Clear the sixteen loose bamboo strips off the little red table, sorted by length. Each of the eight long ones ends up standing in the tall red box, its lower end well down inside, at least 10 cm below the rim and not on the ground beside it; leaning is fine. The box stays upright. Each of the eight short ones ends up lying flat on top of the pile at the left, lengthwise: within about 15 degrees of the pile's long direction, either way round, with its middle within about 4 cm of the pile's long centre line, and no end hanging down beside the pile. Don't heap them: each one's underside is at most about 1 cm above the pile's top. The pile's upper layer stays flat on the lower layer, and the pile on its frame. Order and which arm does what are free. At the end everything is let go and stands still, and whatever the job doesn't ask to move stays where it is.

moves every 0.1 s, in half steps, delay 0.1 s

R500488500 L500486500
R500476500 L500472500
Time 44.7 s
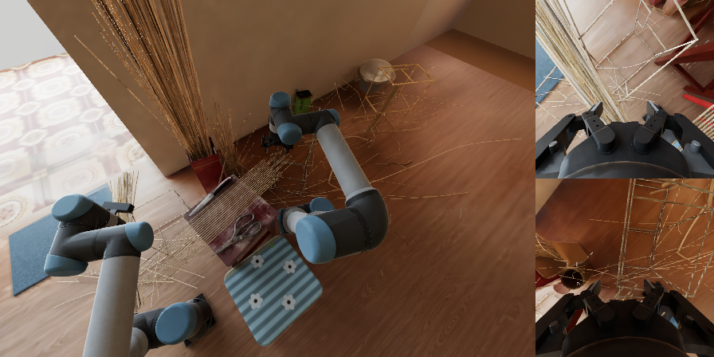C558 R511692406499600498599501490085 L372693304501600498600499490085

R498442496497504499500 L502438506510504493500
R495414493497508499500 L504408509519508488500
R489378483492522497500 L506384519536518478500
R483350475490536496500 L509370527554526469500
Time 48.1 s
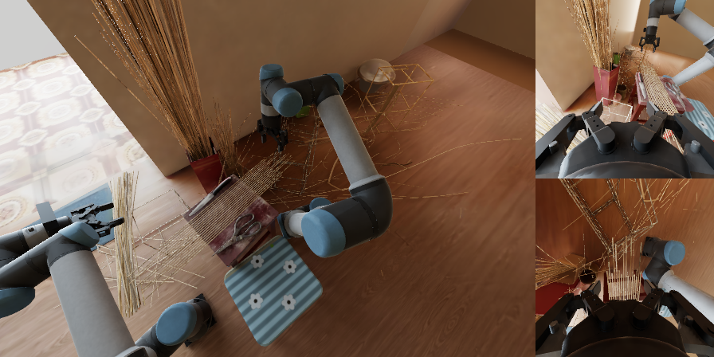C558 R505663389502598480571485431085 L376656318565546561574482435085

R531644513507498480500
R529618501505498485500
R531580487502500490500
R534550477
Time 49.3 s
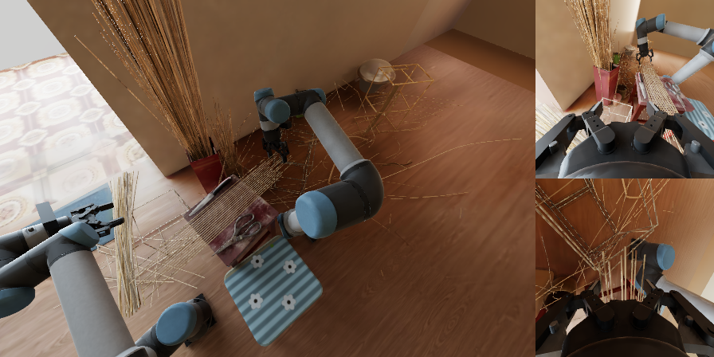C558 R511686389521587455563453438080 L376656318565546561574482435085

R491504508415530464469
R493506505428528468473
R494476507448522463476
R492448508463516459480
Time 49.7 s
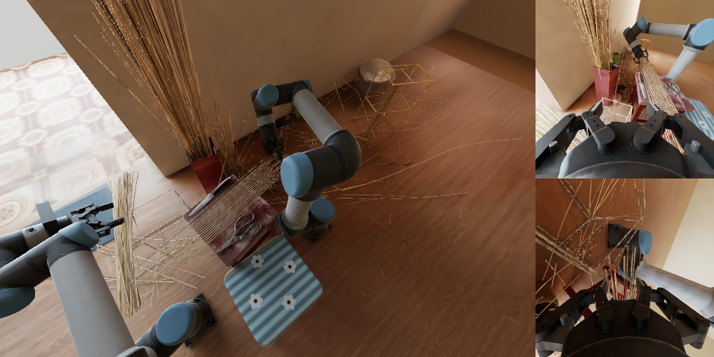C558 R510686390525564427549427452055 L376656318565546561574482435085

R488416507472512449479
R486396508477508440482
R485402506480506443475
R487414505483506449477
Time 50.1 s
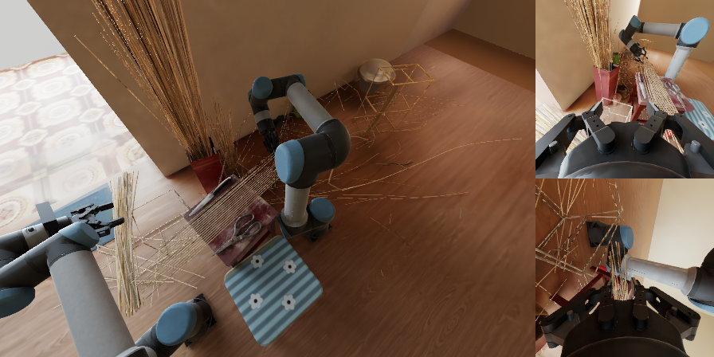C558 R509678391530545416528412463031 L376656318565546561574482435085

R491432504488504462473
R493444503492502475475
R496434502492500491485
R498422501490500502488
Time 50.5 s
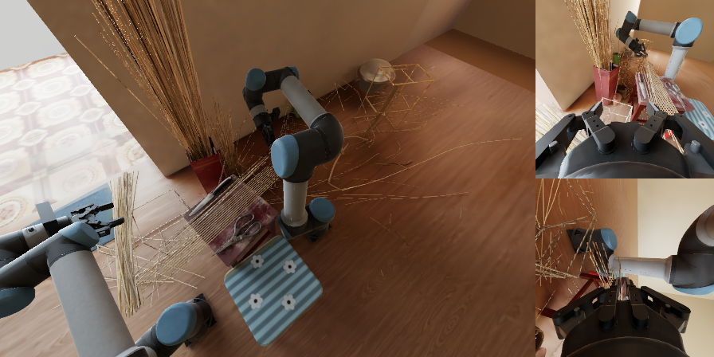C558 R508668391536535413512406467008 L376656318565546561574482435085

R498420501488500507500
R498422501487500510500
R501442502489500509500
R501462502492500506497
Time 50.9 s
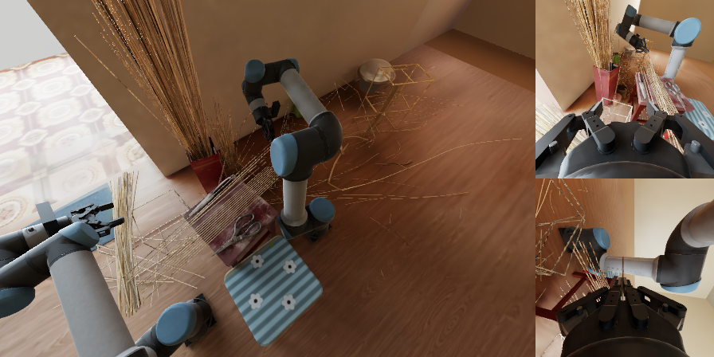C558 R507659391535532412514405471003 L376656318565546561574482435085

R501480502
R501490502
hold
hold
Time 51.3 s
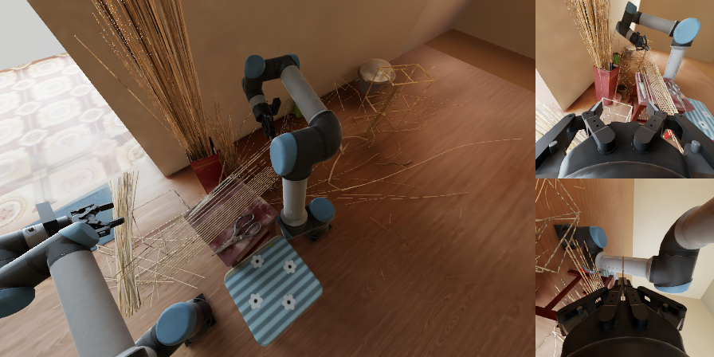C558 R507655391535530411515405474003 L376656318565546561574482435085

hold
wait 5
R501494502505500502497
R502486504510498504497
R504464514523498514497
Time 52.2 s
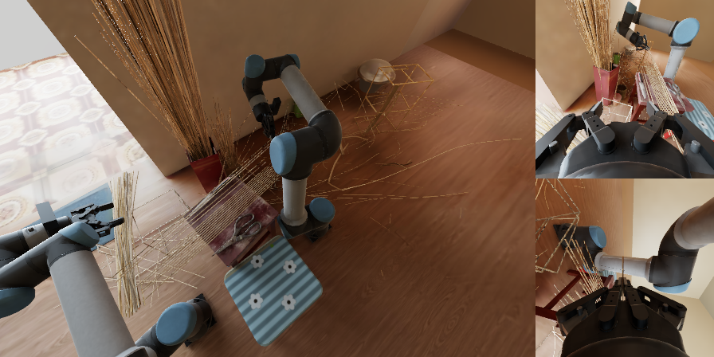C558 R507655391534530411516405474003 L376656318565546561574482435085

R506444524537496521497
R509410537557492532497
R511384547572490541497
R513356557588484550497
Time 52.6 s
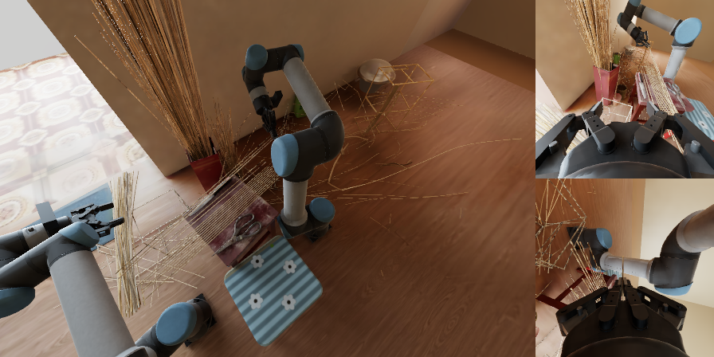C558 R508649394533544417523411462003 L376656318565546561574482435085

R514334564599480556497
R515316567607476559497
R514304570612472559497
R514294568614468558497
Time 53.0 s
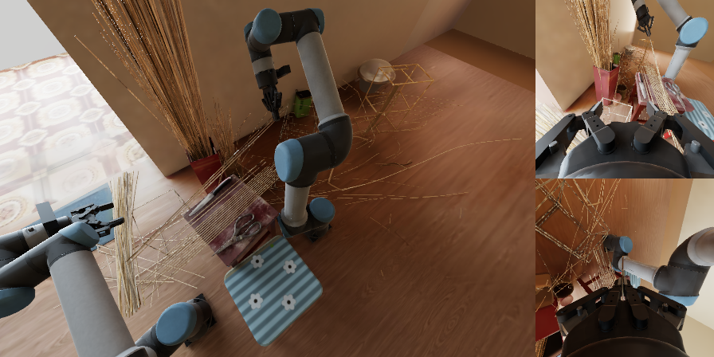C558 R509631402524579443545439434003 L376656318565546561574482435085

R511286567615466556497
R508276564616460553497
R505270563617458551497
R501260558617454546497
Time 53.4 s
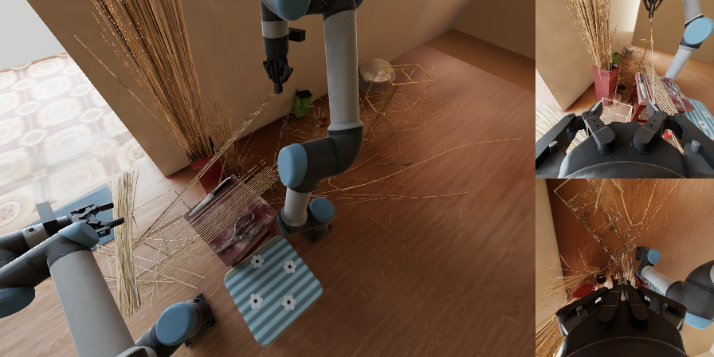C558 R510610410508598482562481424003 L376656318565546561574482435085

R497254555617450542497
R491250551615446536497
R487246547615444532497
R478244540616440527497
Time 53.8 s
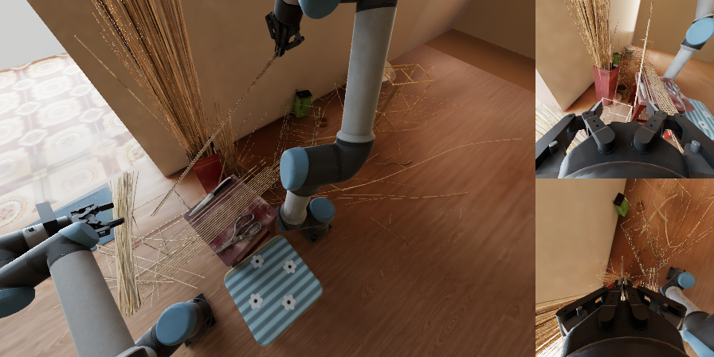C558 R510579419484592535575534444003 L376656318565546561574482435085

R473244533616438523497
R463250524615434516497
R458254518615434510497
R453276507611434501497
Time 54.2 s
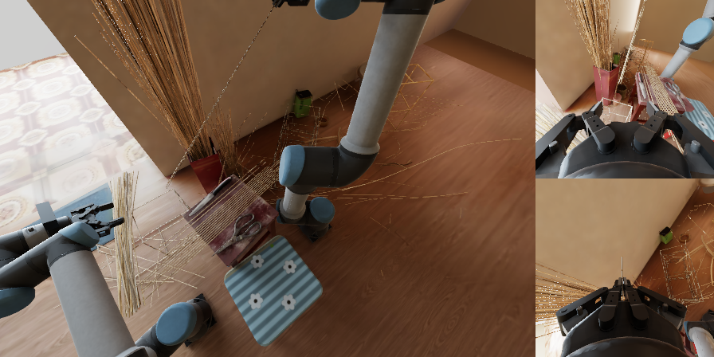C558 R507552424464569563579559481003 L376656318565546561574482435085

R449296498607436496497
R449340487593442489497
R448378481581450485497
R452426483562460487497
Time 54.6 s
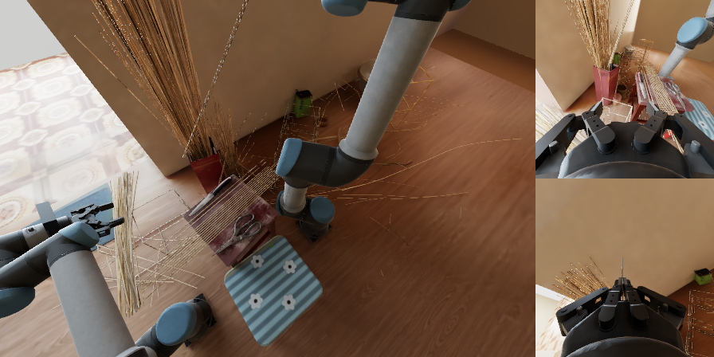C558 R501526426444536574576557530003 L376656318565546561574482435085

R456462488545468488497
R449498502530468489497
R441524514521466489497
R427546522517462489497
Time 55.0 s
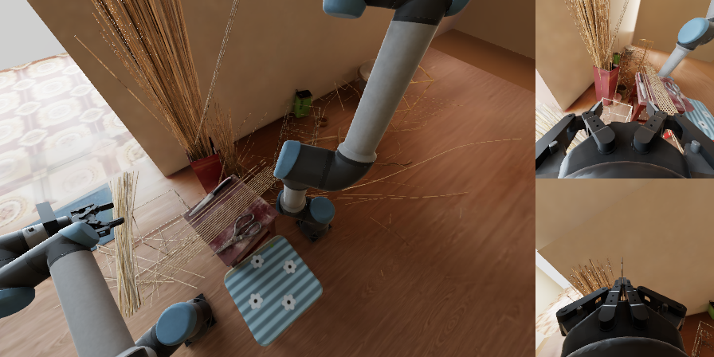C558 R495517425432521570571542556003 L376656318565546561574482435085

R417562524514460487497
R408572524512458486497
R402580524510458487497
R394590521510458487497
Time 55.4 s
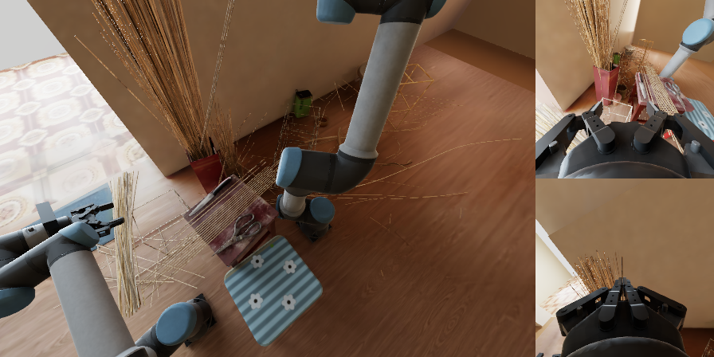C558 R486524428423521560563534570003 L376656318565546561574482435085

R385598520510456487497
R378610515510456487497
R372618511509458485497
R370624507509460485497
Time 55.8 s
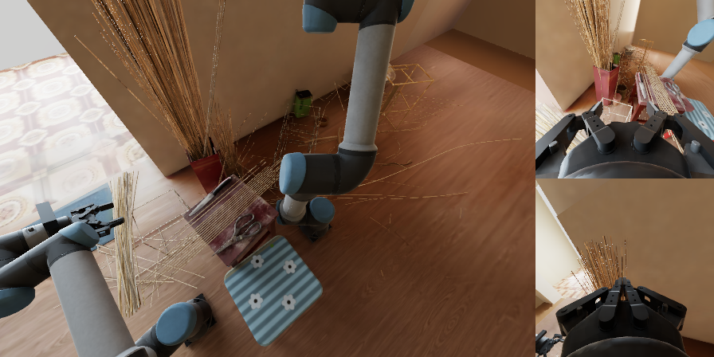C558 R475533431415522548553529580003 L376656318565546561574482435085

R371628502509462485497
R372634500509462485497
R370640496509464485497
R378644495507466486497
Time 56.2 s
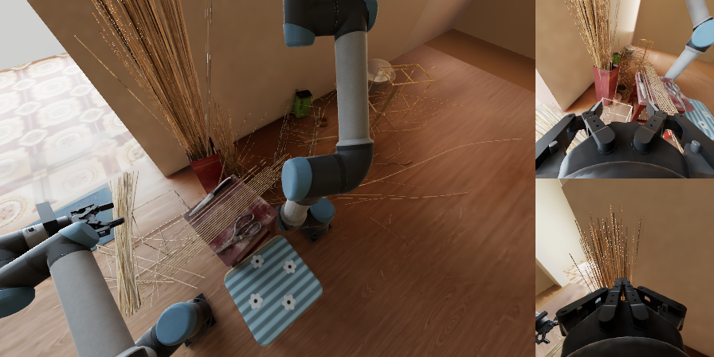C558 R457549432409527532538522590003 L376656318565546561574482435085

R383646495507470486497
R396640496506474489497
R408634498504476490497
R420630501502480490497
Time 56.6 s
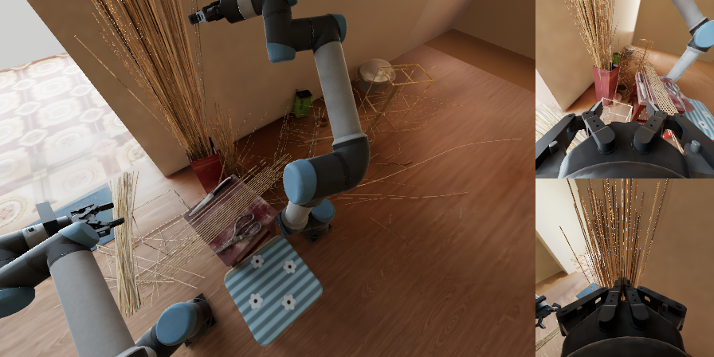C558 R444566431407531521527517595003 L376656318565546561574482435085

R431626505502484490497
R444608506501488491497
R456592508501490493497
R469564504500494496497
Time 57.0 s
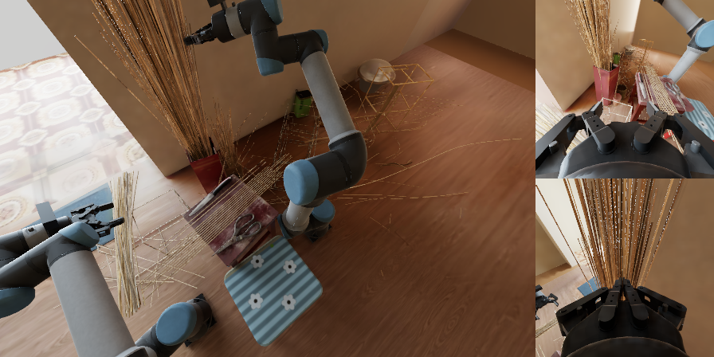C558 R435580432407534515521515597003 L376656318565546561574482435085

R482542503
R489524500
R494514500
R496508500
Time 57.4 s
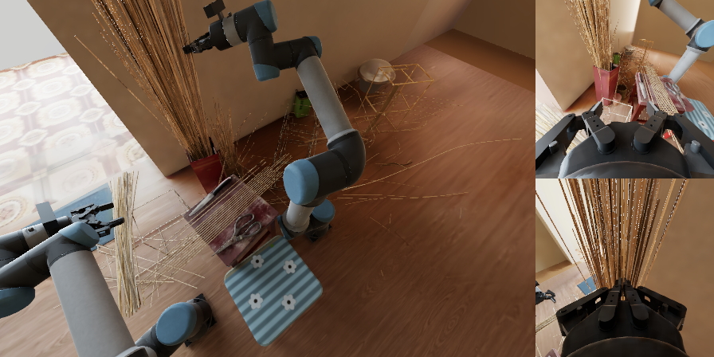C558 R432586433407535513520515597003 L376656318565546561574482435085

R497506499
R497506499
R499504498
hold
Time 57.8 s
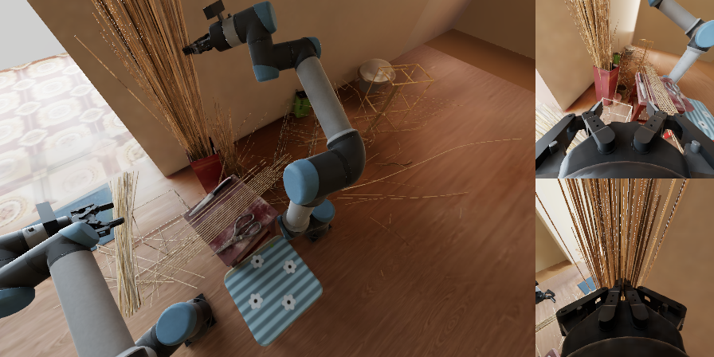C558 R432587433407536513519515597003 L376656318565546561574482435085

hold
hold
hold
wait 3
R501498502500500500516
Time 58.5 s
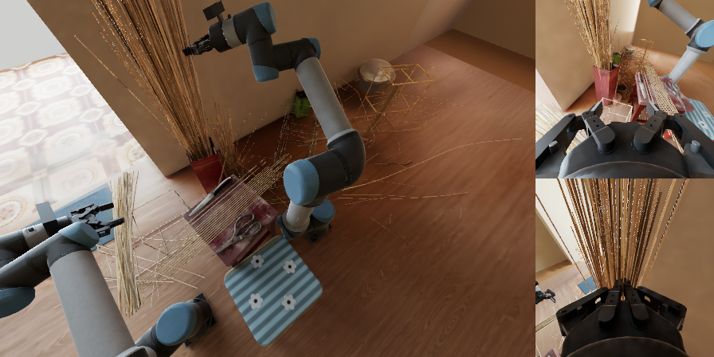C558 R432587432407536513519515597003 L376656318565546561574482435085

R500498506500500500516
R503496512500502500535
R505496517500504500535
R513494521500508500540
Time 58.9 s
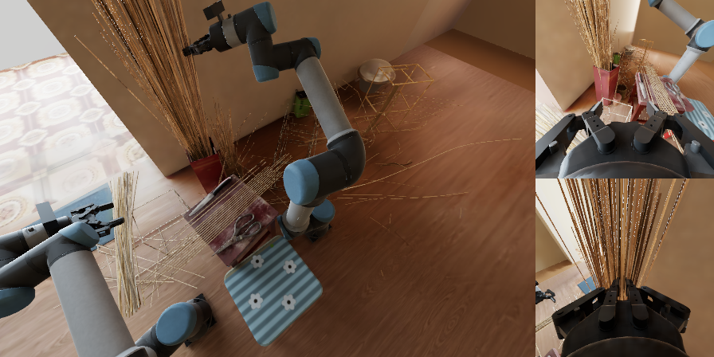C558 R432587433408536513520515597015 L376656318565546561574482435085

R523490523500512500535
R543486521500518500539
R562480517500522500532
R583476513500528500537
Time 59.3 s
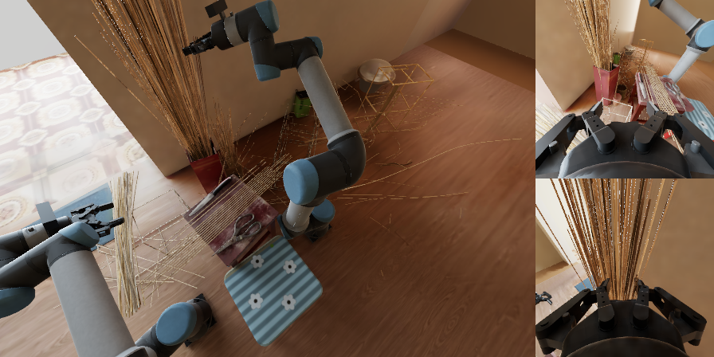C558 R435586435408536517524515596051 L376656318565546561574482435085

R602472509500532500532
R598480502497532499521
R591490499495530498516
R585516486480534493505
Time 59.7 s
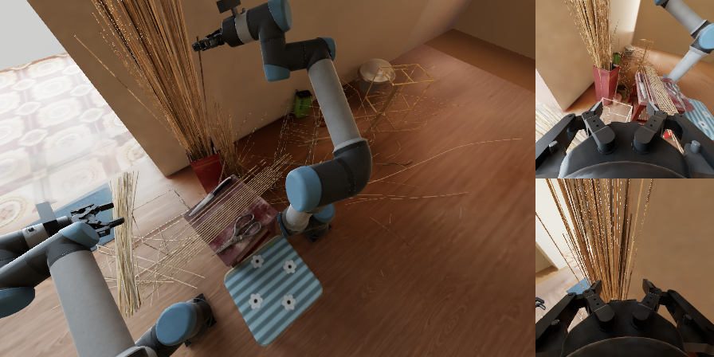C558 R445583436411536528535514593083 L376656318565546561574482435085

R580540475469540489500
R582574457450548484500
R584602441435556480500
R584626427423562478500
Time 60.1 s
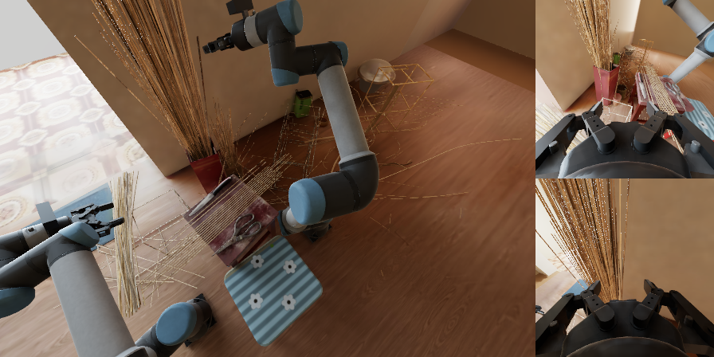C558 R455586433418543537550523584085 L376656318565546561574482435085

R584642417416566475500
R583654409411570475500
R581660405410570473500
R580662401408570472500 L509504492498500501485
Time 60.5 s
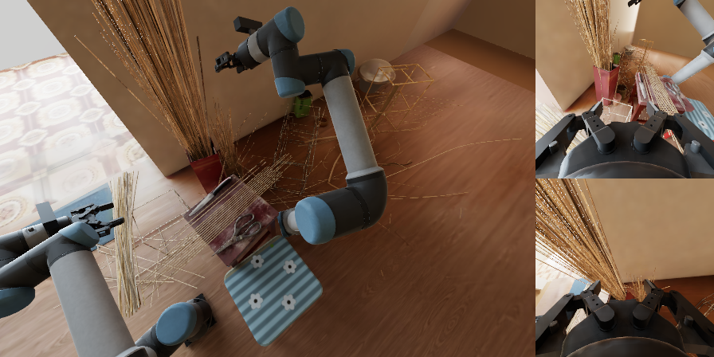C558 R465602424434564539572541556085 L376656318565546561574482435085

R579664399409570469500 L517508484496502502485
R578664396409570469500 L539516464489504505470
R575664395409572469500 L557524445483506505470
R572662393410572466500 L574532429476510506478
